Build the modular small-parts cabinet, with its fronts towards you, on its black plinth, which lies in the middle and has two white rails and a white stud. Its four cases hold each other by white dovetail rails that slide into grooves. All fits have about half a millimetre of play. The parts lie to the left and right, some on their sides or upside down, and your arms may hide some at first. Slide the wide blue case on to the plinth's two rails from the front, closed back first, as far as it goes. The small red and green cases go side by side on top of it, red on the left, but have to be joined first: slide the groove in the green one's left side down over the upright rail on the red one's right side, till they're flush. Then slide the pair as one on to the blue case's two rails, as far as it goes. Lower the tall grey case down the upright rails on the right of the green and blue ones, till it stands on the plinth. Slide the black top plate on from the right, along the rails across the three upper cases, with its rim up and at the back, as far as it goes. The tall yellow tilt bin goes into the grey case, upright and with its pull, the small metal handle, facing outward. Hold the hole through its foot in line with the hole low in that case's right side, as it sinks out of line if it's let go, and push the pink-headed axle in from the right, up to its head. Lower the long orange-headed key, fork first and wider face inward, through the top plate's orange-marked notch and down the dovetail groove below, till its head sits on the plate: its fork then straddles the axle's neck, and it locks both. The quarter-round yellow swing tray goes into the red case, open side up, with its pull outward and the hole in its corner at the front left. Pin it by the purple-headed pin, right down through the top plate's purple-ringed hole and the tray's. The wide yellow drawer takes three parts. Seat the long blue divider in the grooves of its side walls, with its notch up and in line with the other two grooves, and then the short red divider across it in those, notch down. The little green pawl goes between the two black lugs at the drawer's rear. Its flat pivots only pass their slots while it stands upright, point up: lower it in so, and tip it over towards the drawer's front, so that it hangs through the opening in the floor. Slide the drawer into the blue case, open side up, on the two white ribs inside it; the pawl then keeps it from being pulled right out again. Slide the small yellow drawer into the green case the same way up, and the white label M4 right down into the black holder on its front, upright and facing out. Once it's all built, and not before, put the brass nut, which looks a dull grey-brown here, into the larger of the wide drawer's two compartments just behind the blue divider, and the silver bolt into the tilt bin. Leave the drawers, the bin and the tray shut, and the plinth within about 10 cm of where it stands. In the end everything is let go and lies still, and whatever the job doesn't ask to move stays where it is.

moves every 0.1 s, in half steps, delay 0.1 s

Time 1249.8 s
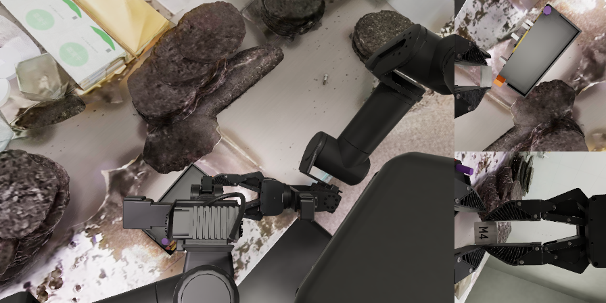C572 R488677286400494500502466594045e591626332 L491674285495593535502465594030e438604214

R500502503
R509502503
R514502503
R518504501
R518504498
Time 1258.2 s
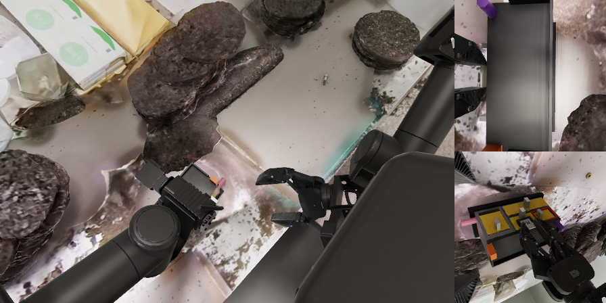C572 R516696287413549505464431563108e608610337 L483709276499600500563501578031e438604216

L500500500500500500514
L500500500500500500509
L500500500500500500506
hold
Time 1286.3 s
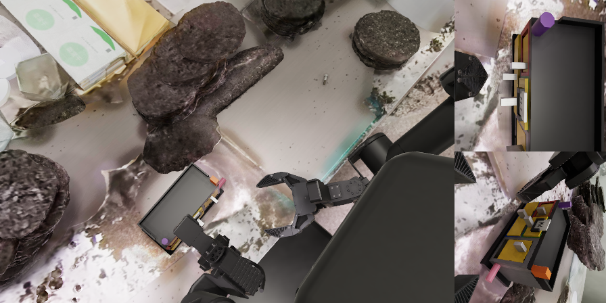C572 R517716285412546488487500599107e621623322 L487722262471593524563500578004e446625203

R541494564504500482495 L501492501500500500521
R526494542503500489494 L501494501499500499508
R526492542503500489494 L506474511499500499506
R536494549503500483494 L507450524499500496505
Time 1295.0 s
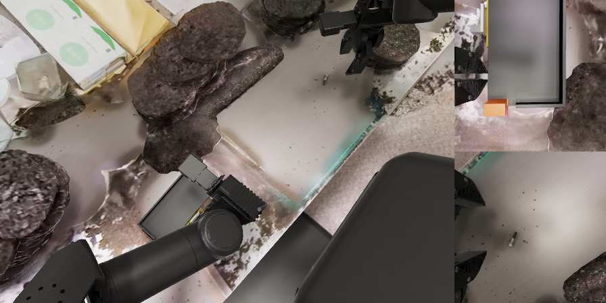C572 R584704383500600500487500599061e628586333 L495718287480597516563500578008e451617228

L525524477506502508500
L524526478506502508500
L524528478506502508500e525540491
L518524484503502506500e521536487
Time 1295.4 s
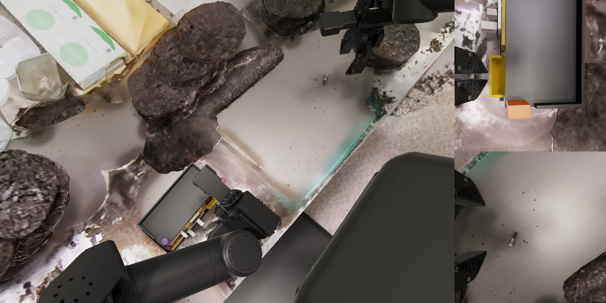C572 R584704383500600500487500599061e628586333 L498722285473594522563500577008e455622229

L517522486501500504500
L507510493501500501514
L507506493500502500514
L503500497500502500511
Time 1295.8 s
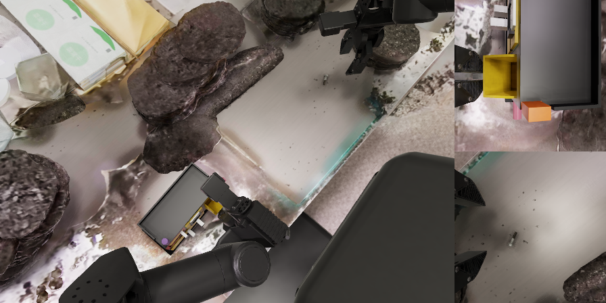C572 R584704383500600500487500599061e628586333 L499724283471593523563500578018e457626227

L506500497
L504500499
L504500499
L506500497
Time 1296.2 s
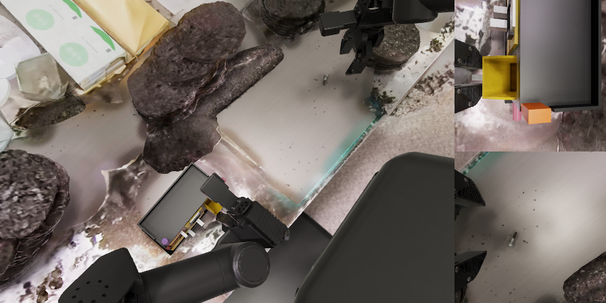C572 R584704383500600500487500599061e628586333 L499725283471593523563500577021e457626227

L506500497
L507492496
L511482494
L515462490
L520446486
L517464491
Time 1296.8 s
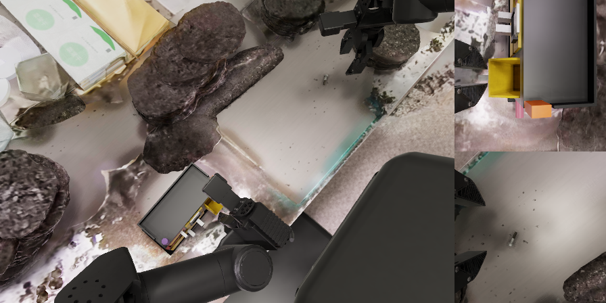C572 R584704383500600500487500599061e628586333 L501718281471593523563501577021e456625227

L510488498e498504493
Le501506493
L503500497
hold
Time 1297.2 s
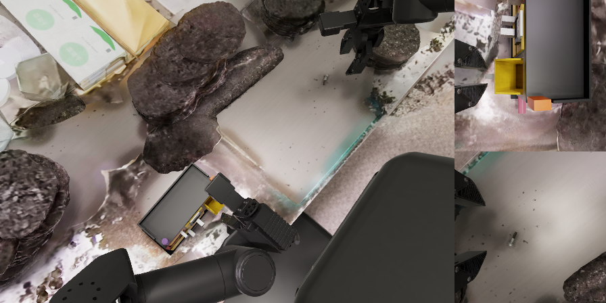C572 R584704383500600500487500599061e628586333 L502716281471593524564500577021e456625227

hold
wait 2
R499512501504484499500 L501500499500502500525
R496522501508470494500 L501500496501504499525
R497534489507466493500 L500500494503506500540
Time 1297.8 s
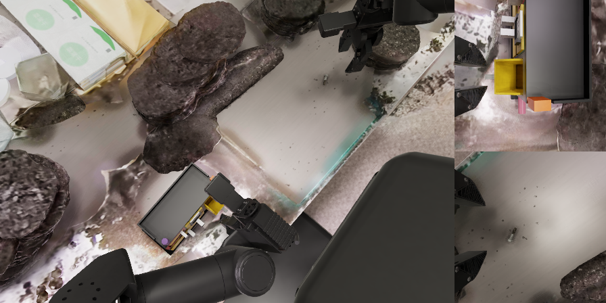C572 R584705385502600505476496597061e628587333 L502716281472593524564499577040e455625227

R494534486507466493500 L497500494501506501531
R497534489508466491500 L498500493503506500540
R494534492506466491500 L497500494503504500533
R494534489506466491500 L496500487506510500534
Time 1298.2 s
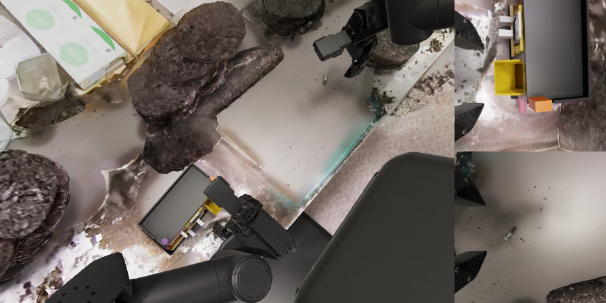C572 R581711385505599512452492587061e627590334 L501716280472592527567499574086e453623225

R498532493507466490500 L493498487508518500522
R498534490507466490500 L485500475513526501512
R496534490507466490500 L483498472518532501500
R500534492505468489500 L480502461516532501500
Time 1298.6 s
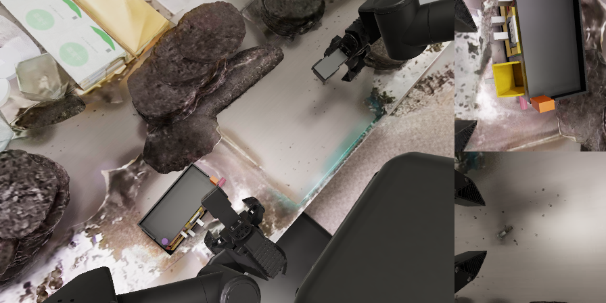C572 R580716385508597521431490572061e626594334 L500715277479588542579491561109e448620219

R500534492505468489500 L480500464516532504500
R500534492507468487500 L478500465517532505500
R498534490507466487500 L480500464517532505500e471478444
R497534492504466487500 L478502462517530505500e474482441
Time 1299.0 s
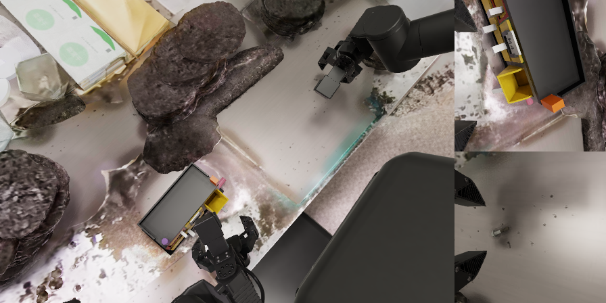C572 R578722385510595530415492552061e624598334 L496714272488581558591486538109e441615210

R501534493505468486500 L480502464518528504500
R500532494507468487500 L475504465518528507500
R496532493507468487500 L474502466518528507500
R500520494503482491500 L475502465520528508500
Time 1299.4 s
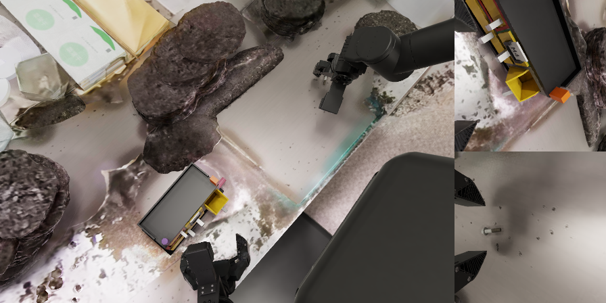C572 R578728386510592538405498530061e622602334 L493714266501571571598484515109e438612199

R501510493 L474502466521528510500
L475504465520528508500e498498439
R503502497 L475504465520526508500e502502435
R501502496 L480506478511512505500
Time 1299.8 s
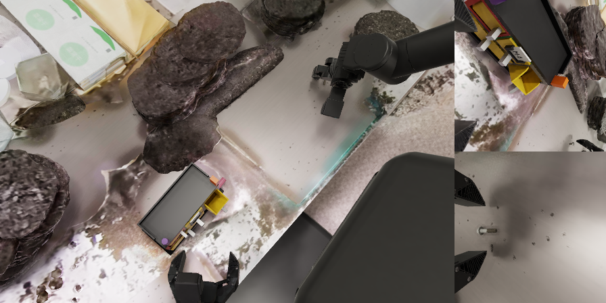C572 R577729385511592538404500528061e621604334 L489713259513558580599490491109e437611191

R501502496 L486504483511512505500
R503502497 L493496485516518504500
R503502497 L484504479514516505500e507510467
L491506486507508504500e507508473
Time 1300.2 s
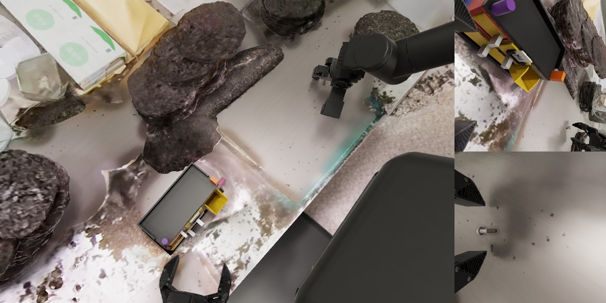C572 R578729385511592538404500528061e621604334 L487713256521550584598494479109e438612185

L490504490506506503500
L496498493510510501500
L490502487510510504500
L493502485510510504500
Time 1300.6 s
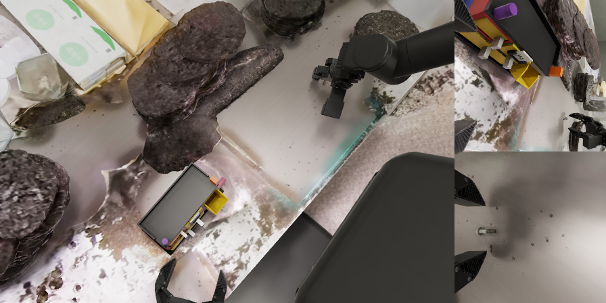C572 R578729385511592538404500528061e621604334 L485713254524546585596498474109e439614182

L493500487509510503500
L496502493504506501500
hold
hold
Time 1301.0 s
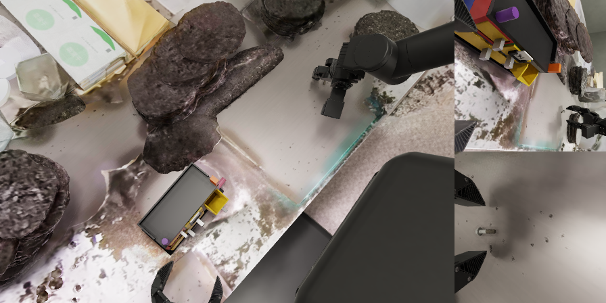C572 R578729385511592537404500528061e621604334 L484713253527543586595500470109e440615181

hold
hold
R500502500500500500479
R500506503500500500479
R501512504500502500469
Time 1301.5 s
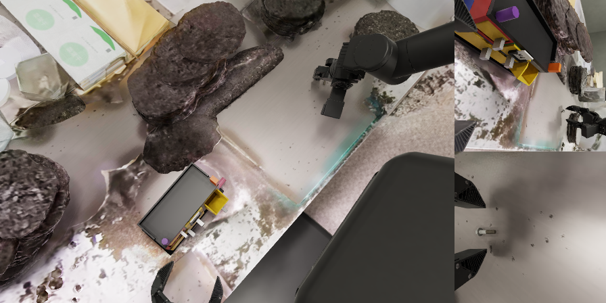C572 R578729385511592538404500528045e621604334 L484713253528543586595500470109e440615181

R499518504500502500479
R497512503500502500487
R500512503500500500495
R501512504
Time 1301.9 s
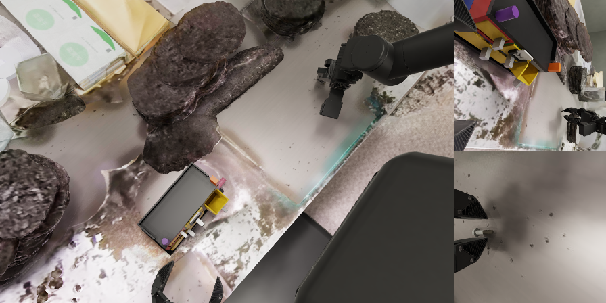C572 R578732386512592537404500529025e620606334 L485713253528543586595500469109e440615181

R501514504
R500516503
R500516503
R499510501500500500475
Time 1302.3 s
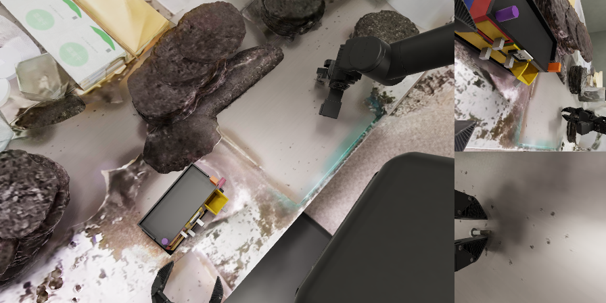C572 R578735387511592538404500529025e619607334 L485713253528543586595500469109e440615181

R500504500500500500475
R499502499500500500484
R499502499500500500495
R500502500500500500495
